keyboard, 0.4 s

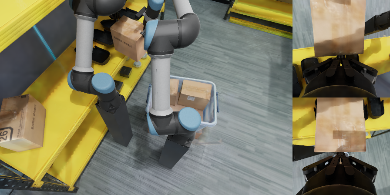R -8 791 930, -22 95 20, 56 -5 83, 1. L -213 789 1070, 3 97 -24, -54 -19 -82, 1. Camera 1076, 0 87 50, 100 0 0

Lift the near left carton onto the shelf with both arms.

R> a101 s10 i1 q4 j3 x1 L> a111 r2 s23 k1 q4 l1 x1
